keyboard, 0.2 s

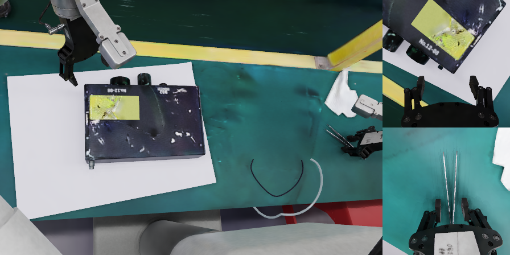R 639 692 168, -12 99 9, 60 0 80, 32. L -42 603 265, 18 92 -34, -73 -10 -67, 70. Camera 710, 26 93 25, 96 -27 0

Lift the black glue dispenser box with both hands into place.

R> r2 z4
